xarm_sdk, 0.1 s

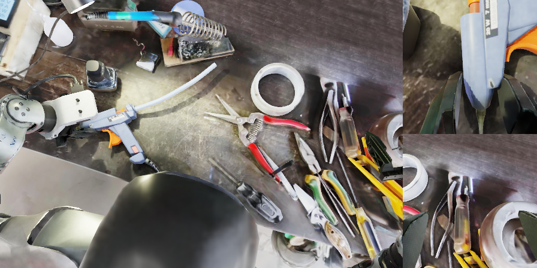R 306 -265 128, 71 36 -61, 41 -91 -5, 82. L 161 263 17, 25 -37 -89, -82 -57 0, 32. Camera 110 8 653, 16 6 -98, 34 -94 0
right.set_servo_cartesian([306.4, -264.6, 127.7, -174.9, -52.6, 20.4])
right.set_gripper_position(850)
left.set_servo_cartesian([161.4, 262.9, 17.2, 179.8, -26.9, -55.4])
left.set_gripper_position(330)

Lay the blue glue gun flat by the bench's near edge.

right.set_servo_cartesian([306.5, -264.8, 127.8, -175.0, -52.6, 20.5])
left.set_servo_cartesian([158.6, 262.8, 14.1, 179.2, -26.6, -55.3])
left.set_gripper_position(0)
